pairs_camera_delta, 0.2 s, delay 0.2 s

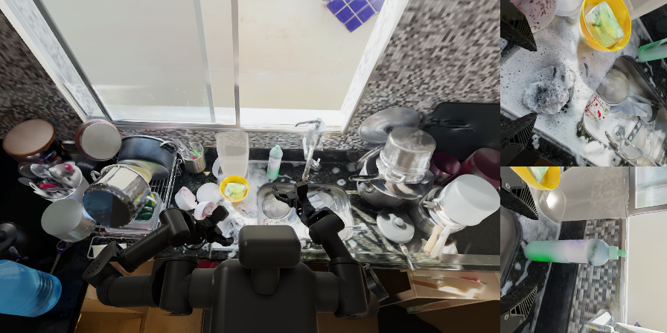R 154 57 1343, -33 -57 75, 94 -28 19, 95. L -103 281 1271, 41 14 90, 63 67 -39, 94. Camera 1413, 2 -53 -85

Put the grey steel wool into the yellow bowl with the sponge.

R: position x=+0 y=+0 z=+0 rotation rx=+0.0 ry=+0.0 rz=+0.1 grip=-1 | L: position x=+32 y=+37 z=+25 rotation rx=-0.4 ry=+1.4 rz=+3.0 grip=-1
